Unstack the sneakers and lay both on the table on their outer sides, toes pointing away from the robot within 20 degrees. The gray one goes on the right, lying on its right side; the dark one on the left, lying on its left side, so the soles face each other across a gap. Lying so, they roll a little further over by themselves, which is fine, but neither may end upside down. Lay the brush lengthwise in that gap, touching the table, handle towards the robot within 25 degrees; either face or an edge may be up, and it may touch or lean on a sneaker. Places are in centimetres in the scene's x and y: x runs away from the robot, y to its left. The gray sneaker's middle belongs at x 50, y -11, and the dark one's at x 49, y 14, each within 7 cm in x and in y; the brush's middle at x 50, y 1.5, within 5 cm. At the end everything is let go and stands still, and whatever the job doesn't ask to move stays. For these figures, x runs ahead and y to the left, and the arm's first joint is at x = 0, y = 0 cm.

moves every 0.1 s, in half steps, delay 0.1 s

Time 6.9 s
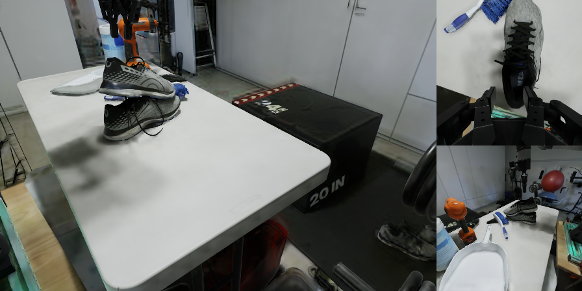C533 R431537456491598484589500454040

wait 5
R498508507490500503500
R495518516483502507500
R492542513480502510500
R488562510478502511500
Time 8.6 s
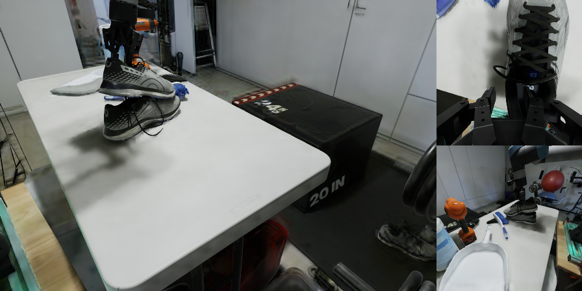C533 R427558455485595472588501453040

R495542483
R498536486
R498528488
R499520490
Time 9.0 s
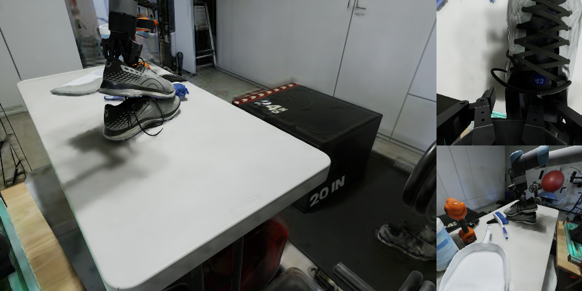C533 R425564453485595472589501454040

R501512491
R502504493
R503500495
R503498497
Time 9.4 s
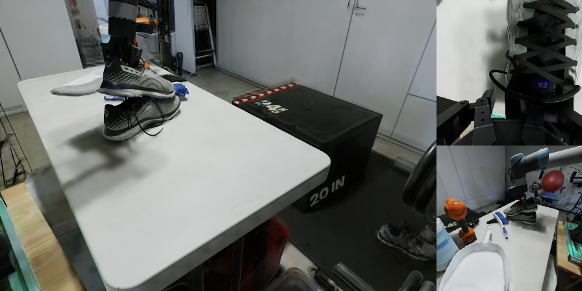C533 R425566452485595472589501454040

R503496497
R503496497
R504496499
R502498499
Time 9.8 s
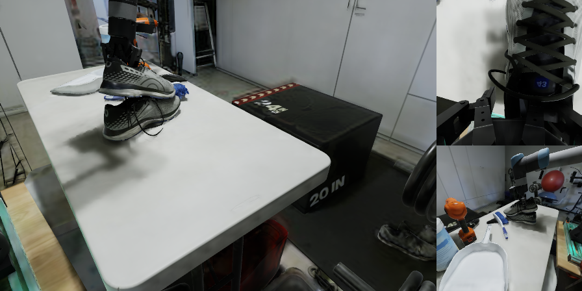C533 R425566452485595473588500453040

hold
hold
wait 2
R500500500500500500460
R500498500500500500460
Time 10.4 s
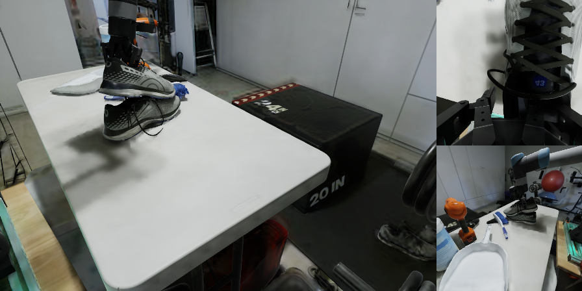C533 R426566452486595473588500453040

R500498500500500500460
hold
R500498500500500500473
R500498500500500500482
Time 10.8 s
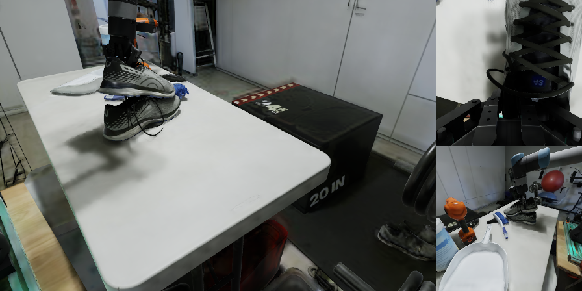C533 R426566452486595473588500453018

R500498500500500500482
R502480499503502503482
R504462499506502506490
R510428497509502510490
R513398494515504514490
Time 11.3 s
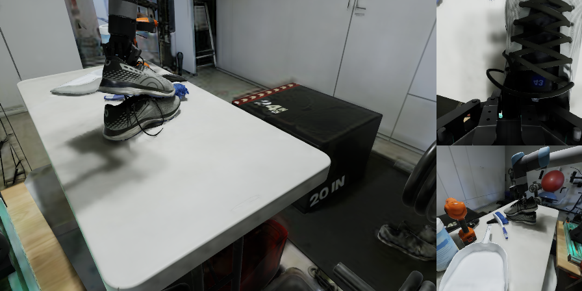C533 R426564452484595474588502453018

R530390470524506522490
R548392445530506528490
R563420420542510539490
R573448400553510548490
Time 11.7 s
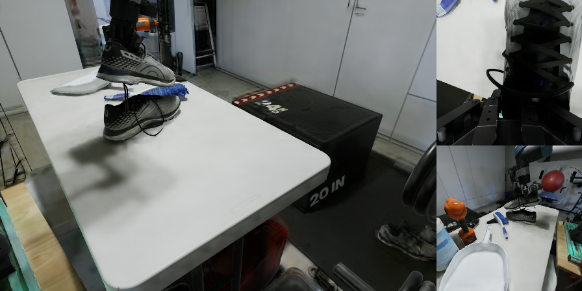C533 R429553449475595482587513452018

R588472378560512557490
R597490361565514559490
R604498350568516563490
R608504343570516562490
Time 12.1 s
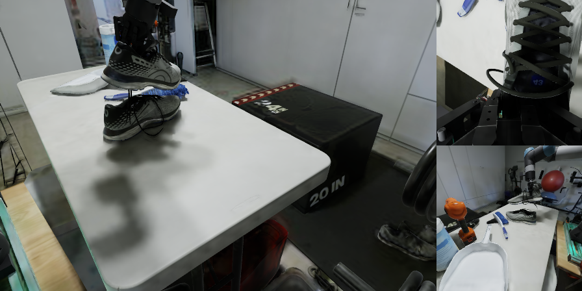C533 R439548435454589504578543454018

R603508353570516564490
R596512363570516564490
R597530367565516561490
R599544368560516557490
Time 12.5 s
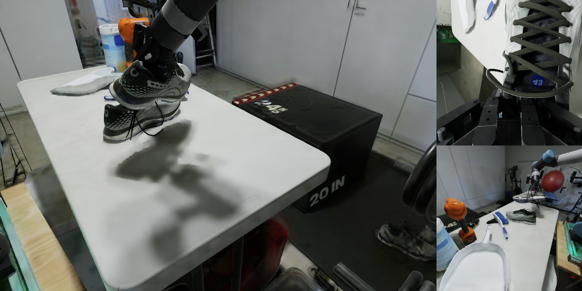C533 R451549417433568530560573467018

R602576372556516552490
R604602377553514550490
R591612396550512545490
R578614413545512543490
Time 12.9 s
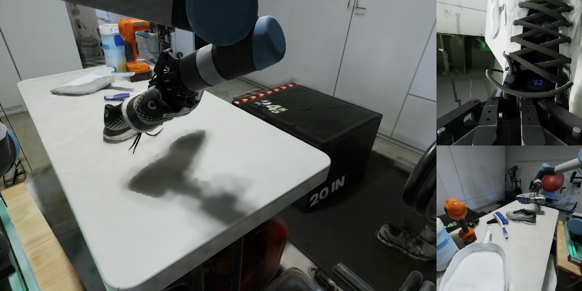C533 R463556401423542548539590483018

R558606438533508532490
R541600458521506521490
R526584475512504513490
R514572485506502506490
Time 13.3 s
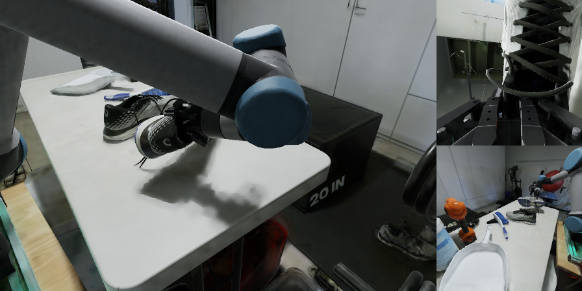C533 R471569393420523555526597496018

R506556494
R503544497
R499532498
R500522500
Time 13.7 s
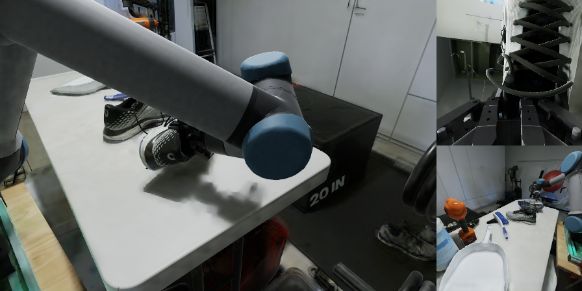C533 R472576392420521556524597498018

R500516500
R500510500
R500508500
R498508501
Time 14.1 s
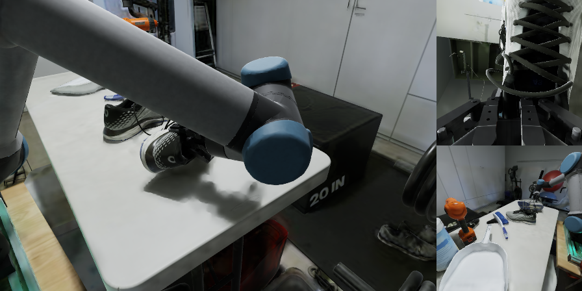C533 R472577391420521556524597498018

R498506501
R498504501
R500502500
hold
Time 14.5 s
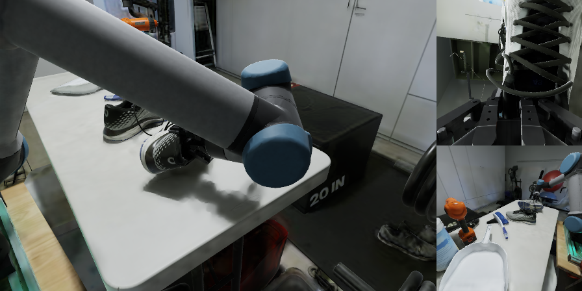C533 R472578391420521556524597498018

hold
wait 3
R503504497499500498540
R505510496499500498540
R510518493499500496540
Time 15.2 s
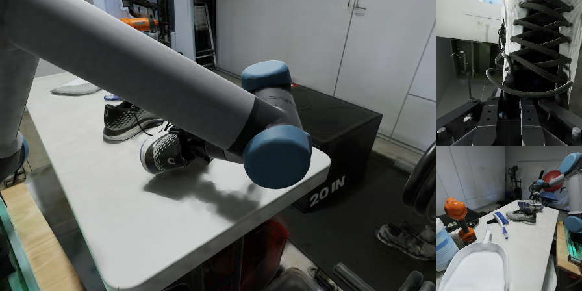C533 R472578391420521556524597498018

R515528489497500497540
R519532486496500495540
R521534485496500495530
R519532486496500495516
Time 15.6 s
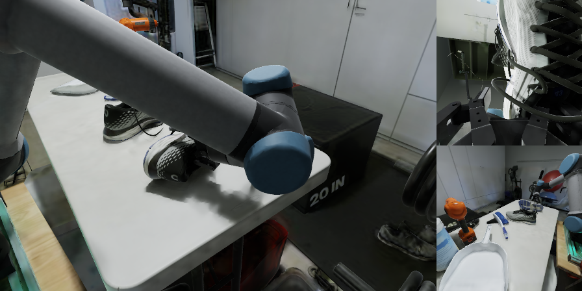C533 R473581390420522556525597497056

R517528488497500497512
R512524492497500497506
R509522495
R507520496
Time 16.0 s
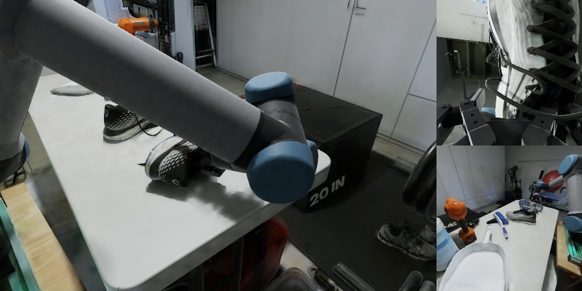C533 R475584389421524556526596496070

R507518496497500497500
R517514488
R528512481496500495500
R544506467495500491500
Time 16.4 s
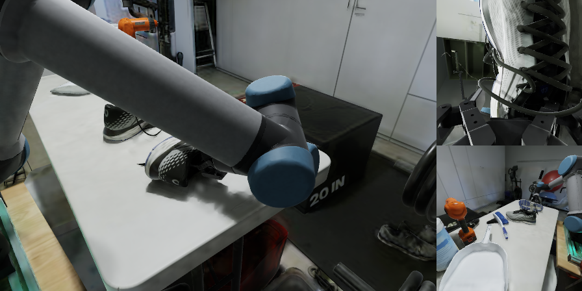C533 R476586388421525556527596495070

R560504456493500490500
R569496451489500485500
R574488448486500481500
R563462455482498474500
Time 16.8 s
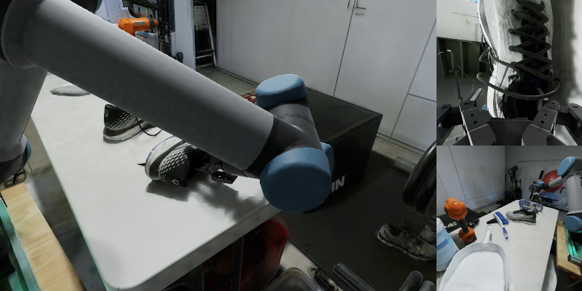C533 R482586384422530555531595493070

R551436463477498467500
R531394480470500457500
R515360495463500449500
R482362524455506443500
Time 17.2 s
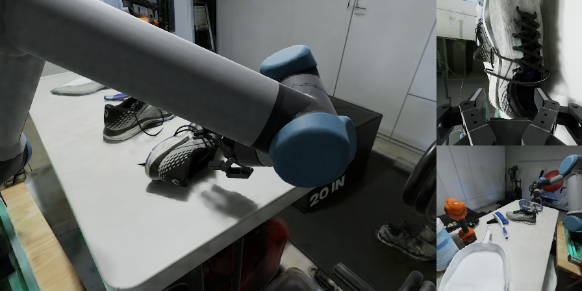C533 R489580379427544552543589485070

R455374552449510438500
R421396583447514439500
R399414605448516441500
R381434621451518444500
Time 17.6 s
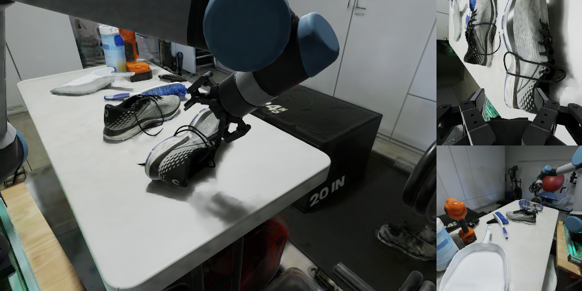C533 R485565384442569542561572467070

R369450631454518445500
R363470637455518449500
R359488640457518449500
R359506640460516452500
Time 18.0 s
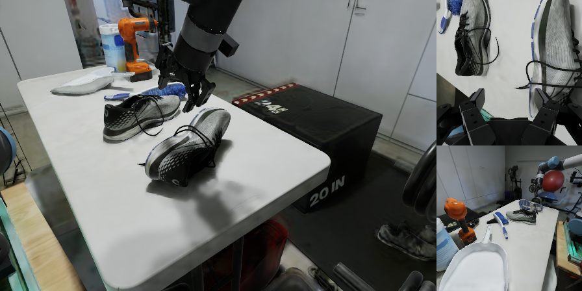C533 R470559400462588529572548449070

R359518640463516455500
R359524640463514457500
R359528640466514458500
R372528626469512461500
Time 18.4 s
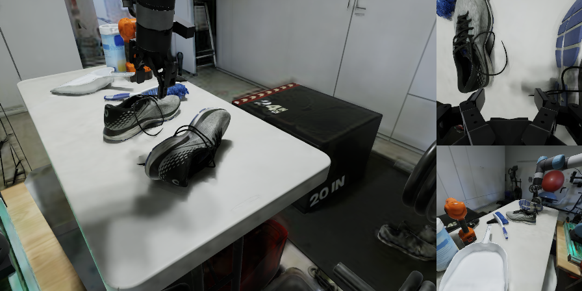C533 R454560417481597515575525438070

R385524614473512467500
R410518587479510473500
R429514568485508479500
R453510544489504487500
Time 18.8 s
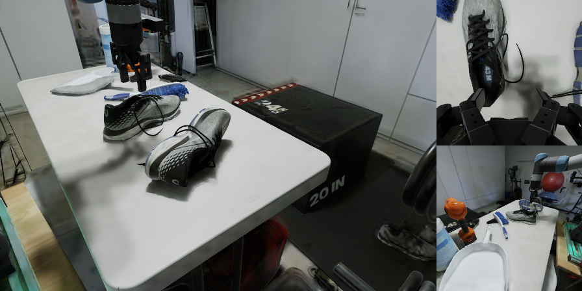C533 R440563430495600504574506433070

R471506528493502492500
R484504516496500495500
R490502507
R495502504
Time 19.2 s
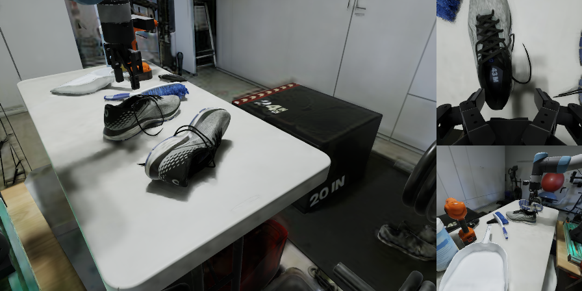C533 R436564434499600500573501432070

R497502503
hold
hold
hold
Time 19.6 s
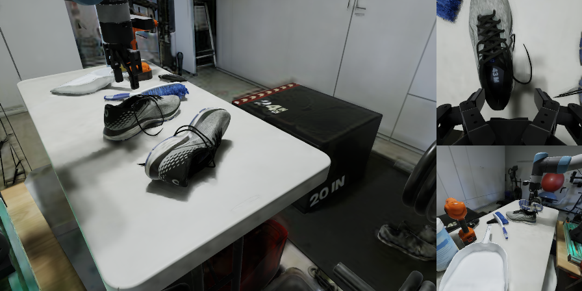C533 R436564435500600500573500432070

hold
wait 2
R500514500500500500470
R500530500500500500470
R498556501500502500470
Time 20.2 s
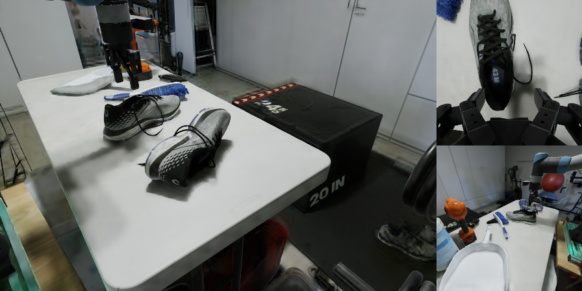C533 R435565435500600500573500432070

R498578501
R498588501500502500483
R498590501
R498584501
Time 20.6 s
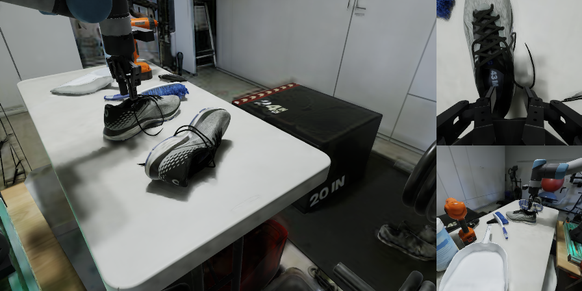C533 R435573435500600500573500431040

R498576501
R498566501
R498560501
R498550501
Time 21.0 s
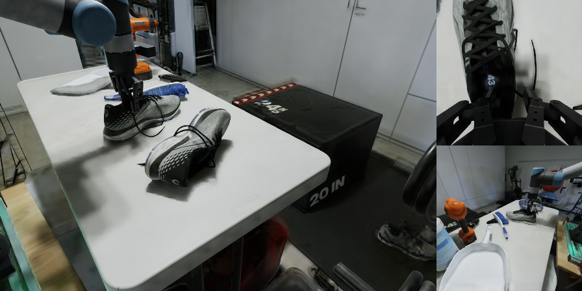C533 R435583435500600500573500431040

R500544500
R500534500
R500528500
R500518500
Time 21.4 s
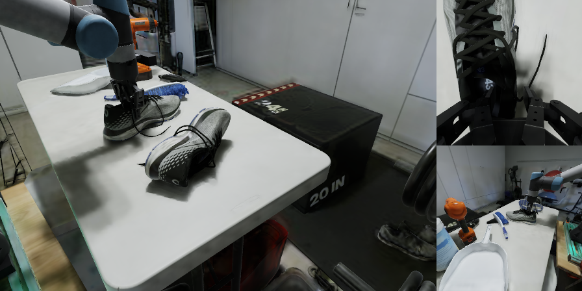C533 R435588435500600500573500431040

R500512500
R500506500
hold
hold
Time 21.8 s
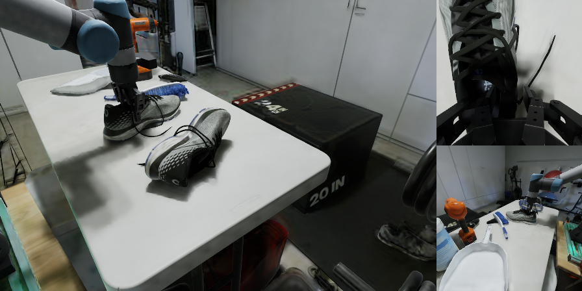C533 R435590435500600500573500431040

hold
hold
R500500500500500500460
R500500500500500500460
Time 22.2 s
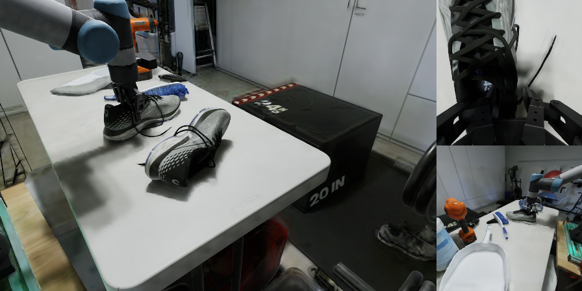C533 R435590435500600500573500431040

R500500500500500500460
hold
R500500500500500500473
R500500500500500500482
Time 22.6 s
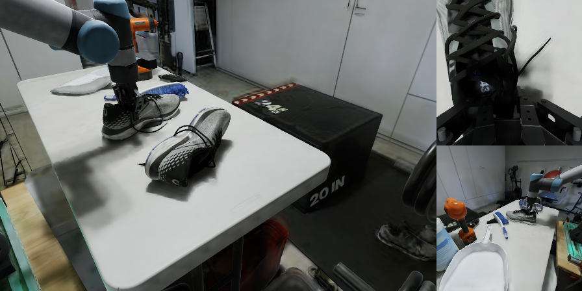C533 R435590435500600500573500431018

R500498500500500500482
R500498500500500500482
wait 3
R500482500497500497490
R500464500493502492490
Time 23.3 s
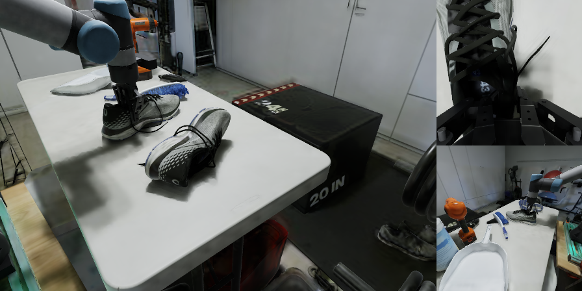C533 R435590435500600500573500431018

R495440497484504484490
R492422496478506476490
R490424495465508463490
R487434493457510450490
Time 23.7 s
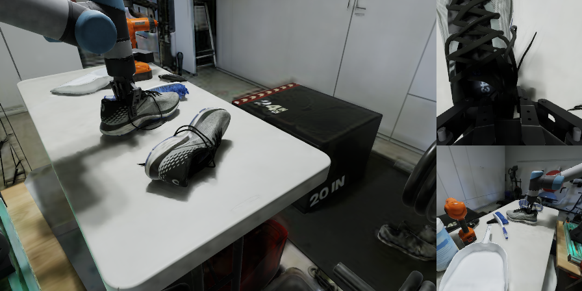C533 R434585434505600494572492431018

R487444492450512442490
R485452492445512438490
R483456493444514434490
R481456493442514434490
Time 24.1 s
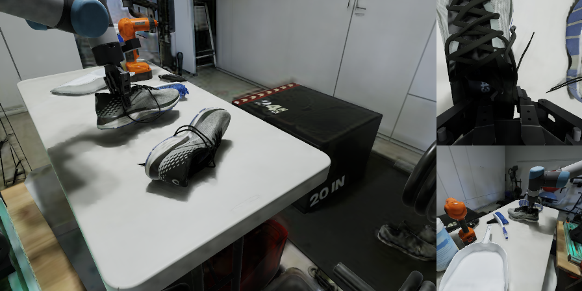C533 R432578433525593473563463432018

R479458494441514432490
R480460496441512432490
R482466497441512432490
R483470499441512432490
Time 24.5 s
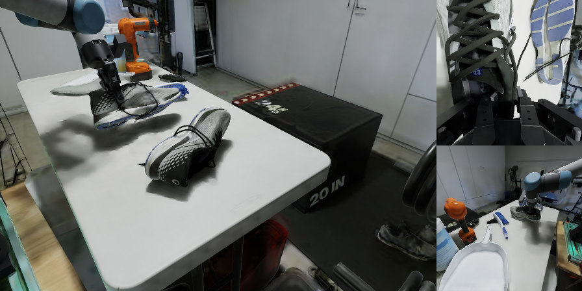C533 R429574431545573449545432442018

R482484503441512432490
R479494507440512435490
R482506510449508443490
R487514512455506451490
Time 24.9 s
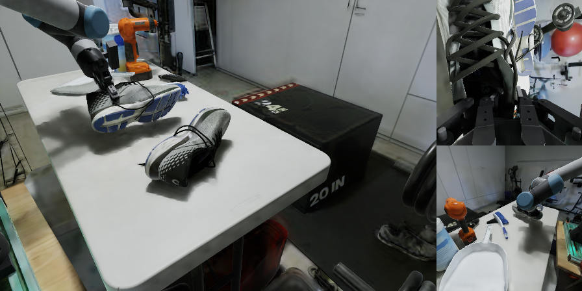C533 R427572430557543430520410461018

R491524511471504467490
R495530510483502478490
R498530507490500488490
R500528506496500495490
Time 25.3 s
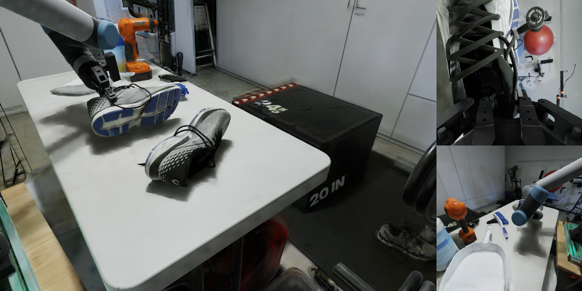C533 R425574431561523424504404474018

R501520504
R501514504
R501508504
R501506502
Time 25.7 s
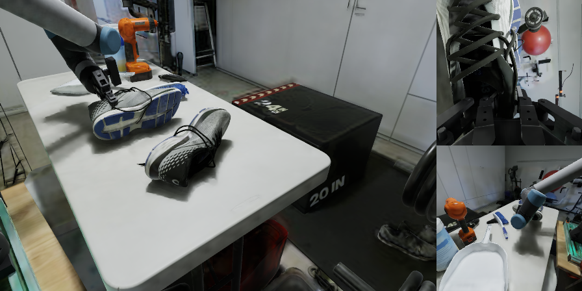C533 R425577432561521424503403475018

R501504502
hold
hold
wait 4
R499504503500500500540
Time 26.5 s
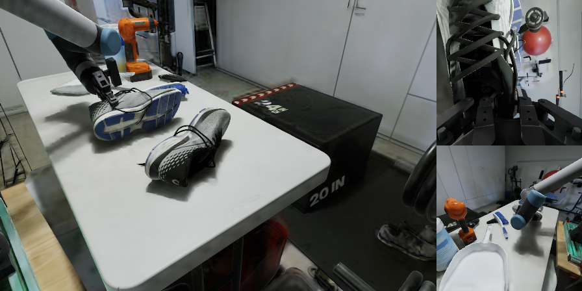C533 R425577432561521424503403475018

R497510503500500500540
R492520509503500501540
R488528514503500503540
R484532517505500503540
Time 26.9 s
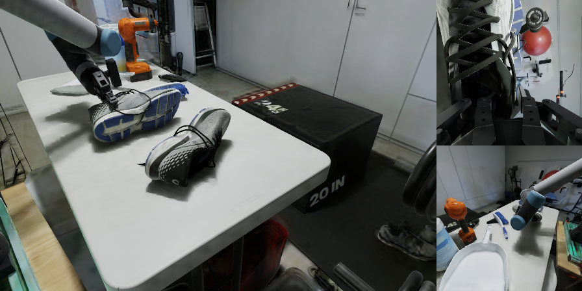C533 R425578432561522424503403475033

R483534520505500503530
R484530517503500503516
R488526514503500503512
R491522511503500503506
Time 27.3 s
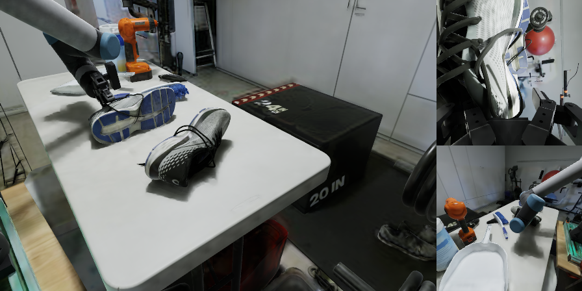C533 R423582434561523424504404473067

R496520508
R495518506
R495518506
R488514514503500503500
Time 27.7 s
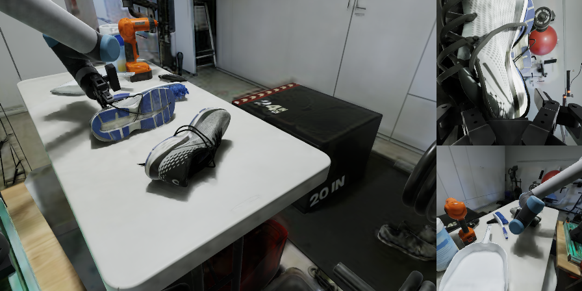C533 R422585436561525425505404472070

R480510523504500505500
R466506540508500506500
R454502554509502508500
R447494565514502512500
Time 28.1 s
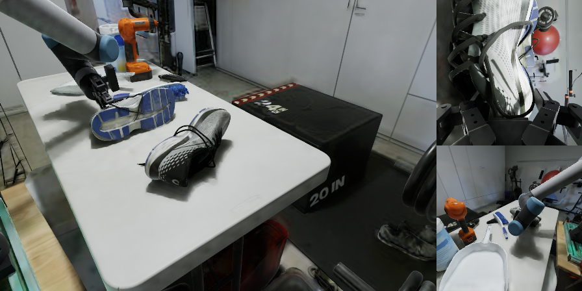C533 R420586438561527425506405471070

R444486570519502515500
R455458562526500521500
R467432554531500526500
R489396564539500532500
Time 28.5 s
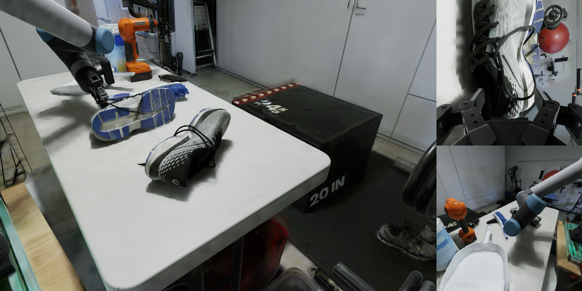C533 R414585446558536427512407464070

R507370577547500538500
R527388586557504543500
R543414591566508544500
R562450604571512547500
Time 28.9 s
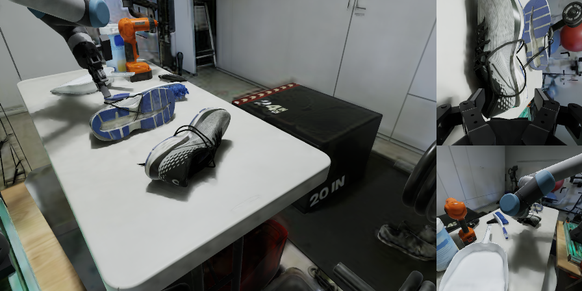C533 R414573454551556435524418448070

R579476618576514548500
R592492633578516547500
R603500642578518549500
R609504648580518548500
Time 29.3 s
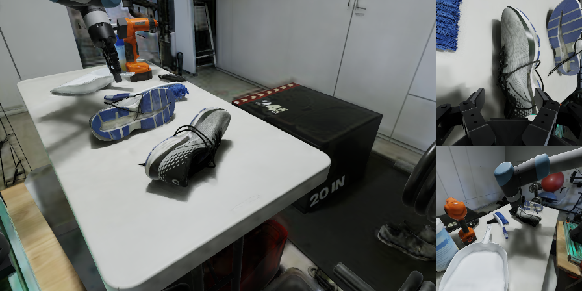C533 R422570467533582453535443425070

R612508651578518549500
R604508639572516542500
R594508626563514539500
R577506598549512531500
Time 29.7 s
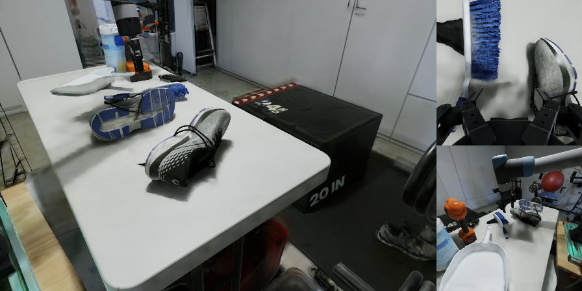C533 R434572485512597480536477410070

R559504576539510523500
R541500550526506515500
R526500530516504510500
R517498516509502503500
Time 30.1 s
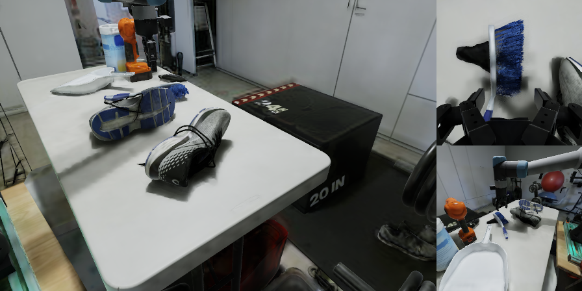C533 R441573495501600497534497406070

R511498507
R509498503
R507498502
R504498501
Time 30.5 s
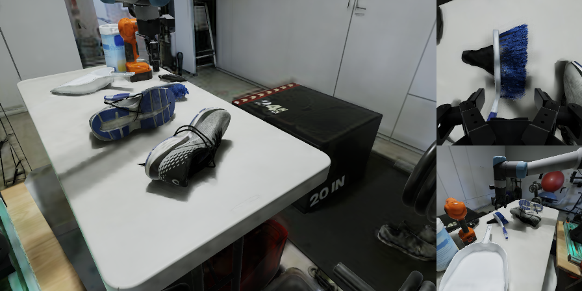C533 R442572497500600500533500406070

hold
hold
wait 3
R497516499498500501515
R496532499498500501515
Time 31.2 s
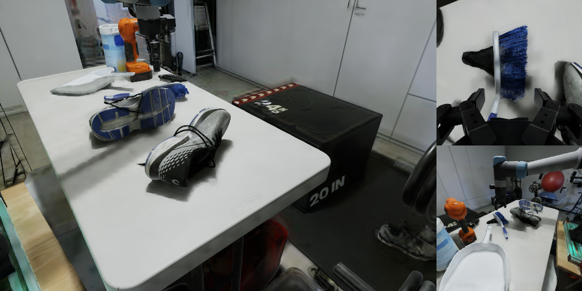C533 R443572497500600500533500406070

R493558498498500501515
R489582499500500500515
R489592499
R489598499
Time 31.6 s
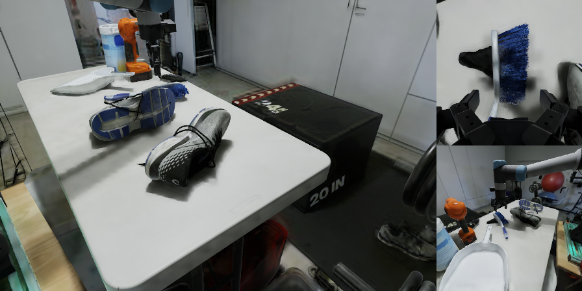C533 R443578497500600500533500406085

R489590499
R491582499
R491574499
R491566499
